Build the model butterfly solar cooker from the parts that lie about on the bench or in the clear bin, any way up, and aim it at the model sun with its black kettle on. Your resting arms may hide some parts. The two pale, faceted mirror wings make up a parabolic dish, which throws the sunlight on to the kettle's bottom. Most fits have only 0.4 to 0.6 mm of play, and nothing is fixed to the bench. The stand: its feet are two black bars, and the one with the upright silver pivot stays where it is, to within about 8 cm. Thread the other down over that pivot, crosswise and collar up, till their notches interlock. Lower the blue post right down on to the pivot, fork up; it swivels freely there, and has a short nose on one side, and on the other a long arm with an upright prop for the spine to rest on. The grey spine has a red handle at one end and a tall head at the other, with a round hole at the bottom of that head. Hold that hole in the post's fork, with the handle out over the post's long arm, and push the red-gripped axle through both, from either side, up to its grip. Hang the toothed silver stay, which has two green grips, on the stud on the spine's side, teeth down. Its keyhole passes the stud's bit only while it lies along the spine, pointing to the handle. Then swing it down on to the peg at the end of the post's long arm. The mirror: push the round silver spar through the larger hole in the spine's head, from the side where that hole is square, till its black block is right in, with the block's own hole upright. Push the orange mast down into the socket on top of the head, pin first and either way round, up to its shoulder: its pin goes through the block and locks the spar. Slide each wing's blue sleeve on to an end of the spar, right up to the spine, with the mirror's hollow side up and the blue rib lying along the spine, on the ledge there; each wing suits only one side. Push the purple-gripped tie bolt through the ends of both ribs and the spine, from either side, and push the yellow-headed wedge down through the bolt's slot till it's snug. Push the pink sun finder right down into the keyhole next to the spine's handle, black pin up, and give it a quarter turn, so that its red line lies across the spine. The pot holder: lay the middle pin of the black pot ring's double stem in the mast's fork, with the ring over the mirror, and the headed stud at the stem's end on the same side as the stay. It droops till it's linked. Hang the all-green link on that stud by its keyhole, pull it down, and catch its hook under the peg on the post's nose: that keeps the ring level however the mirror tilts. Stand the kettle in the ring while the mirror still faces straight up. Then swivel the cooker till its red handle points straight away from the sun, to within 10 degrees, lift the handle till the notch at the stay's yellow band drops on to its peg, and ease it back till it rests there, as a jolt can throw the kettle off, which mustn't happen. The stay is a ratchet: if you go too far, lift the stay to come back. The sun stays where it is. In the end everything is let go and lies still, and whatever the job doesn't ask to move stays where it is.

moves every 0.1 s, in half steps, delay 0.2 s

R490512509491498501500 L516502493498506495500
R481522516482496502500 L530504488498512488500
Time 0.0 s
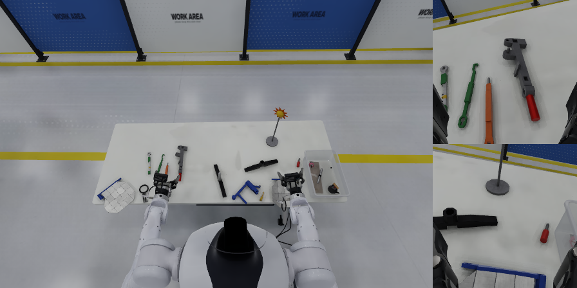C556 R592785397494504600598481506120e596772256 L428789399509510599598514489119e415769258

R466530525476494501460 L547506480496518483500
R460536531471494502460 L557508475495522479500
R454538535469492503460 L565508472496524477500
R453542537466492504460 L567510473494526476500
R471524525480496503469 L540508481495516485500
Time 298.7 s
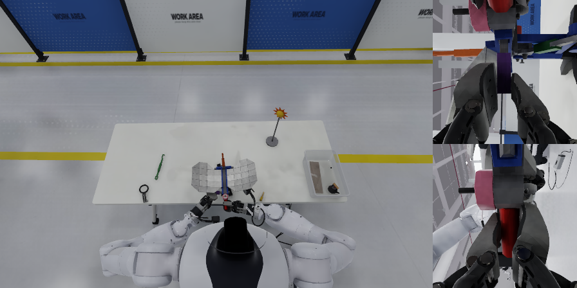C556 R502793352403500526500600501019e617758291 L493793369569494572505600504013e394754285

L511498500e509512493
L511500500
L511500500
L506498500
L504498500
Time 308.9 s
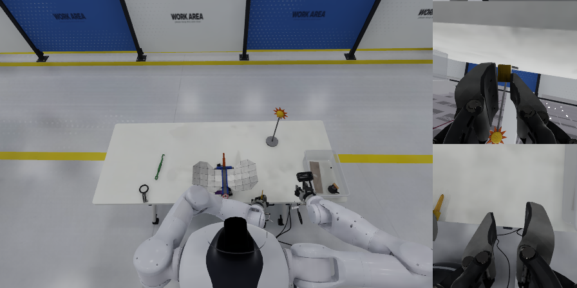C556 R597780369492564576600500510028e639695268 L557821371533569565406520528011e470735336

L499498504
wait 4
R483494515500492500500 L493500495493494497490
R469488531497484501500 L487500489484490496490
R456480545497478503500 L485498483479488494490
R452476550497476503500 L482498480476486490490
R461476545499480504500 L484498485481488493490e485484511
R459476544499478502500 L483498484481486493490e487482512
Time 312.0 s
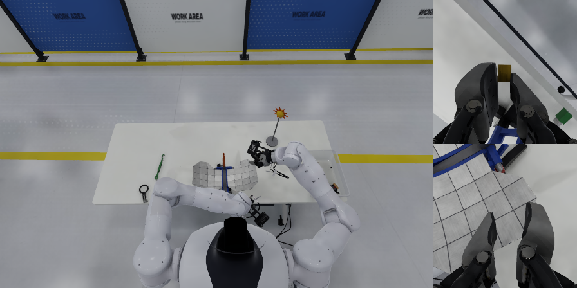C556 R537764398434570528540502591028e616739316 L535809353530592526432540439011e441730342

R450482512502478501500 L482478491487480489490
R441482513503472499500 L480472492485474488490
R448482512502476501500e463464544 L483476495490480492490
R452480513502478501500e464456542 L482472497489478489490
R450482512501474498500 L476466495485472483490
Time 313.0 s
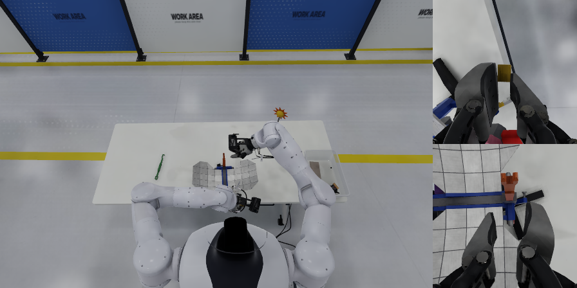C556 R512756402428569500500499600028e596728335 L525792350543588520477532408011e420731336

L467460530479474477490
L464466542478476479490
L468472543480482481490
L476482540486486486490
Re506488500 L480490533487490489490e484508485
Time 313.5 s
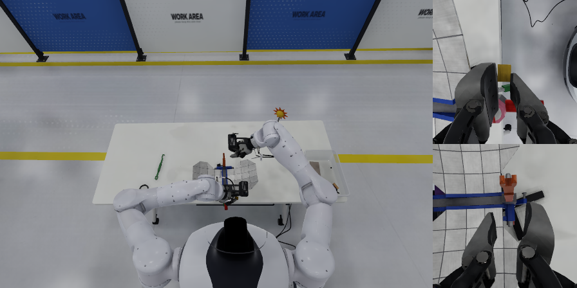C556 R513756402428570500500500600028e596726336 L517782356556582514502515401011e407730329

Re506486500 L485494526487494490490
R504502501 L486496529488494493490
L489496523491496494490
L490496520493496495490
L495498513495498496490
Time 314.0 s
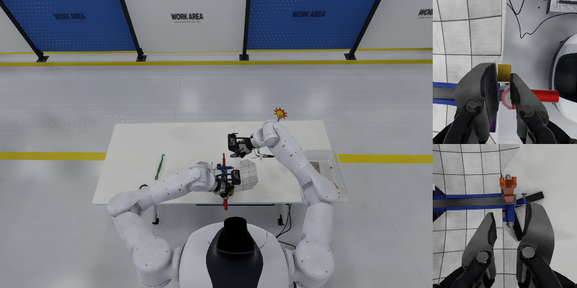C556 R512755402428569500499500600028e597724336 L513779363562578508509504400011e403730326

L495498513495498496490
L495498513495498496490
L493498517495498496490
L494500515495498496490
L496500511
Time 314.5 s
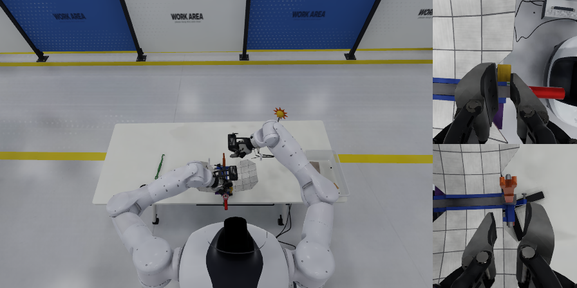C556 R512756402428570500500500600028e597724336 L512778366564576506510499401011e402730326

L499500504
hold
hold
R490508498
R481516499503498499500
R471528497
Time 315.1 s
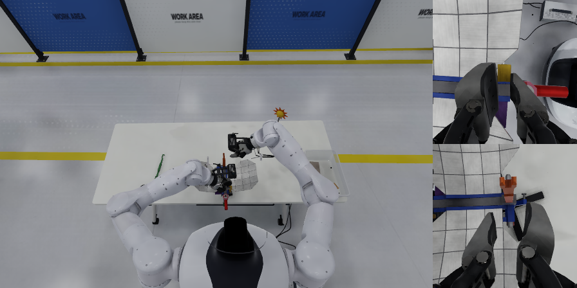C556 R512756403428569500500500600028e596724336 L511778368565576505511497401011e402730326

R467530496
R476522495
R482518497
R486518499
R484518498
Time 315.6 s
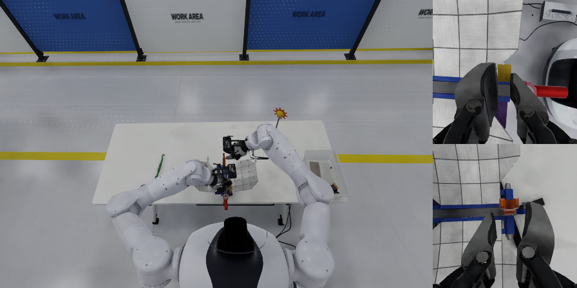C556 R506760403428570500499498600028e593726337 L511778368565575505511497401011e402730326

R486516497
R491512496e499492504
R493512497e499490504
R494512500
R493510502
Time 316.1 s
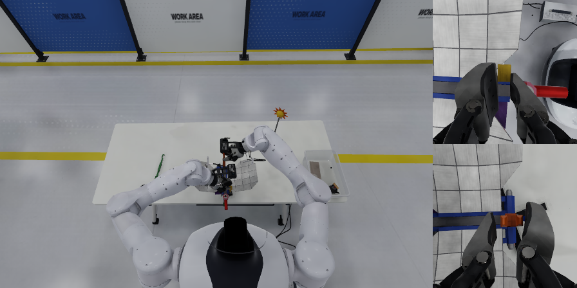C556 R503763402428569500499499600028e591727337 L511778367565575505511497401011e402730326

R492508499
R494508498
R496506499
R496506499
R499504497501498498472
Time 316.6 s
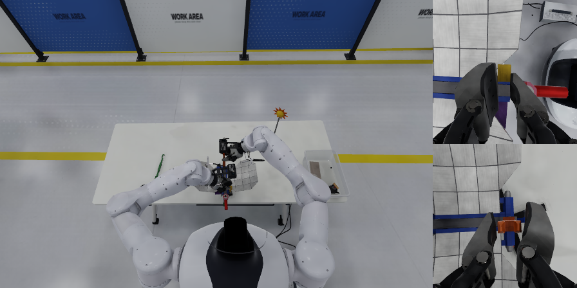C556 R502764403428570500499498600028e591727337 L511778368565575505511497401011e402730326

R499504497501498498472
R499504497500500500483
R498502499500500500488
R498502499500500500488
R500502500500500500488
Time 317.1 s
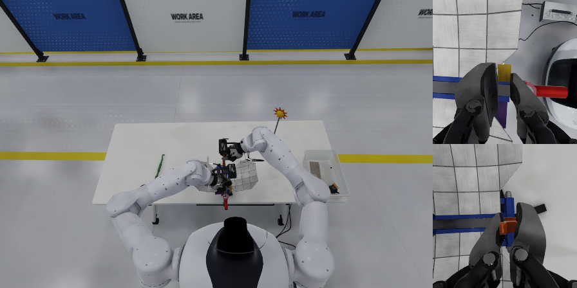C556 R502765402428570500499498600013e591727337 L511778368565575505511497401011e402730326

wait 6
L499500502503504499490
L497502501507506498490
L496502500510508497490
L497502497510512497490
L497502497510512497490
L499502497510510497490
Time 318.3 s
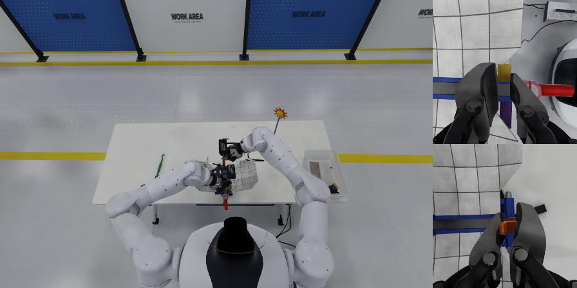C556 R502765402428570500499498600013e591727337 L511778368567574506507502400011e401730325

L499500497504504500490
L500500496
hold
hold
hold
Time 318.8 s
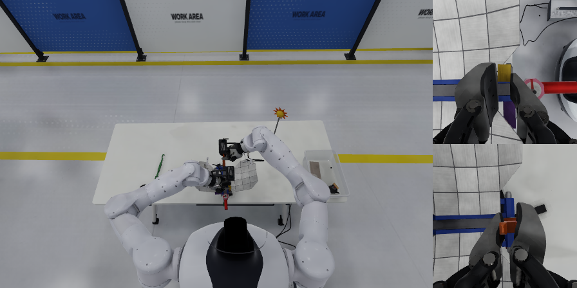C556 R502765402428570500499498600013e591727337 L510779368568573506502506400011e401730324

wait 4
L500504500
L500510500
L500514500
L500516500
L502514501
L503514499
L502516501
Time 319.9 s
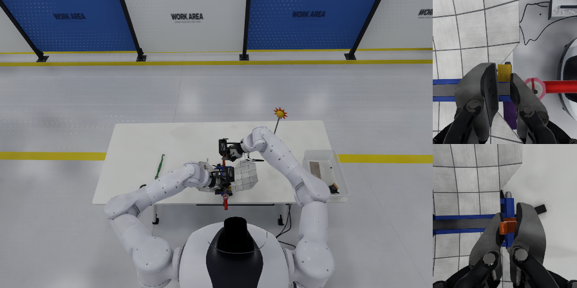C556 R502765402428570500499498600013e591727337 L510781368568573506502507400011e401731324

L500516500
L500516500
L500518500
L500518500
L497520501
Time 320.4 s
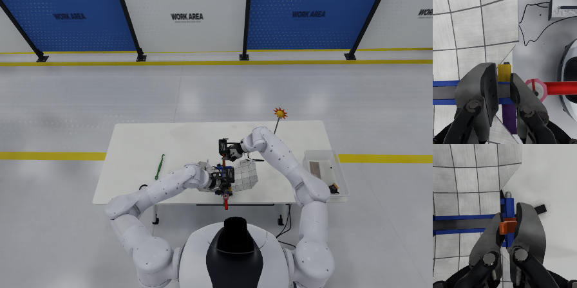C556 R502765402428570500499498600013e591727337 L510783368568573506502507400011e401732323

L497522501
L497522501
L500500500500500500490
L500500500
hold
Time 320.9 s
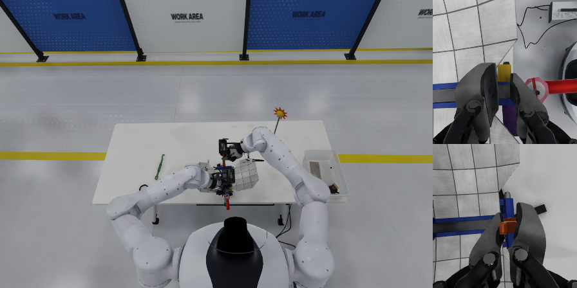C556 R502765402428570500498498600013e591727337 L512784368569572506502507400011e401733323

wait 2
L500502500
L500498500499496502490
L499496502499494504490
L500494500
L502494501
L502496501
hold
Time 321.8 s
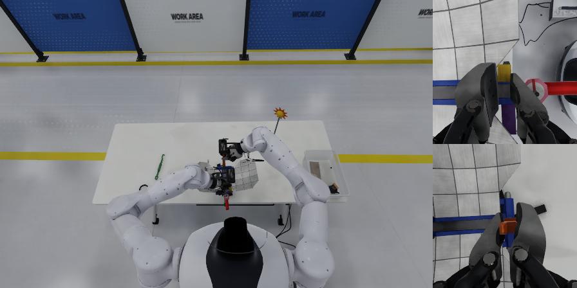C556 R502765402428570500499498600013e591727337 L511784368568573507504506400011e401732323

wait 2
L500502500500498500490
L500506500
L500512500
L498516499
L498516499
L498516499
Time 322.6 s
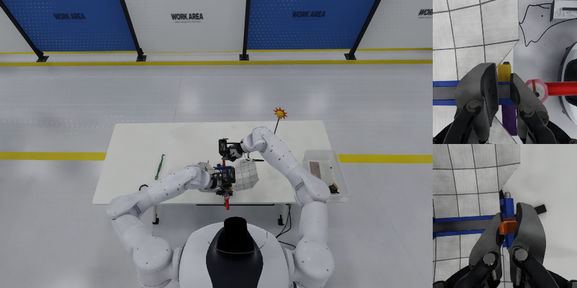C556 R502765402428570500499498600013e591727337 L511784368568573508505507400011e401733323

L500514500
L498516499
L496520499
L494520500
L500500500500500500490
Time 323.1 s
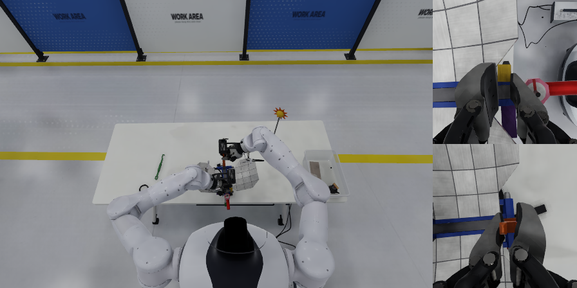C556 R502765402428570500499498600013e591727337 L512786368569572508505507400011e402733323

hold
hold
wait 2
L500504500500500500514
L500504500500500500507
hold
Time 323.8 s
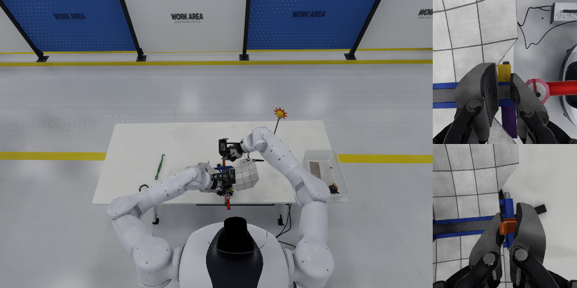C556 R502765402428570500499498600013e591727337 L512786368569572508504507400012e402734323

hold
hold
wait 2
L502492501
L504484501
L504480501
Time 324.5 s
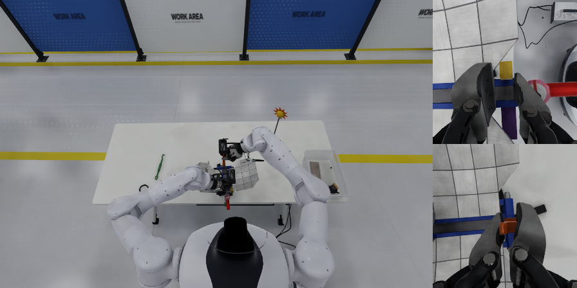C556 R502765402428570500499498600013e591727337 L512786368569572508504507400018e402734323

L506478502
L504486500502500501482
L502492501502500501482
L501496503500500500491
L501496503500500500491
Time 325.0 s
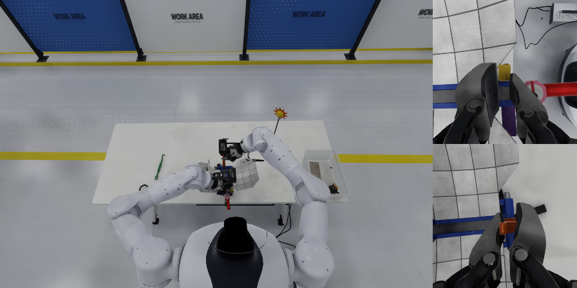C556 R502765402428570500499498600013e591727337 L513783368569572508505507400010e402733324

L501496503500500500491
L500496500
hold
hold
hold
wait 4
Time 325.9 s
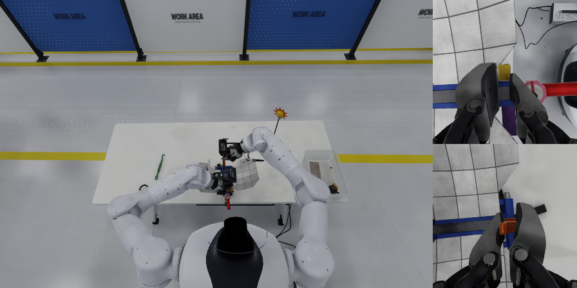C556 R502765402428570500499498600013e591727337 L513783368569572508505507400010e402733324

hold
L500504500
L502510501
L502514501
L502518501
L502520501
L500524500
L500500500500500500491
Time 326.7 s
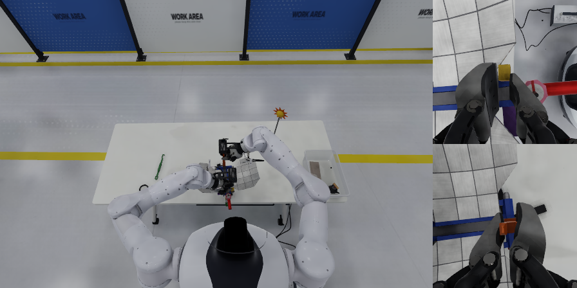C556 R502765402428570500499498600013e591727337 L514783368570571508504507400010e402733324

L500500500
hold
L500504500
L500504500
L500508500
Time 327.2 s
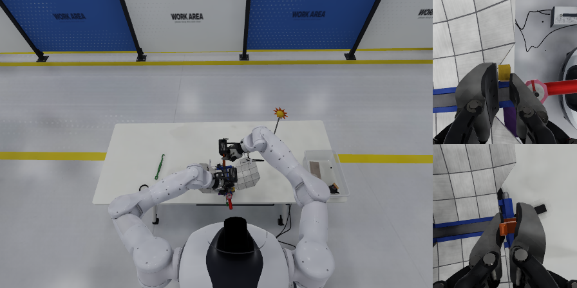C556 R502765402428570500499498600012e591727337 L515783369570571508504508400010e403733324

L498510499
L498514499
L498516499
L496520499
L496522500
L494526500
L500500500500500500491
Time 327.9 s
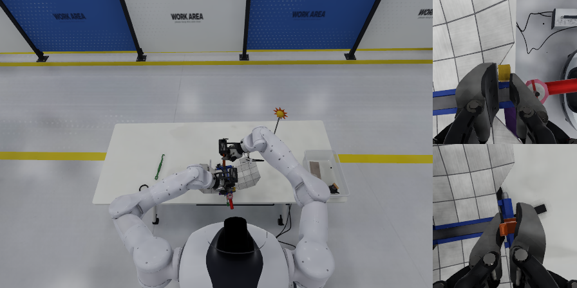C556 R502765402428570500499498600012e591727337 L516783369571570509504508400010e403734324

L500500500
L498504499
L498504499
L498504499
L496506499
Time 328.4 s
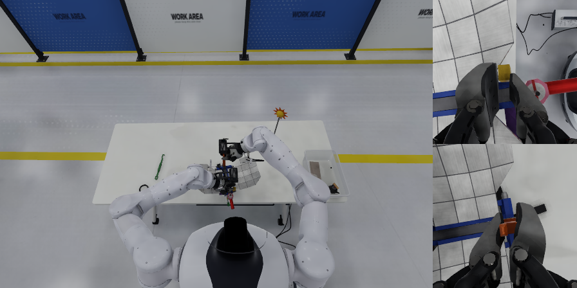C556 R502765402428570500499498600012e591727337 L516783369571569509504508400010e403734324

L494508498
L491510496
L489512496
L487514495
L487514495
L487516495
L487518495
L489516496
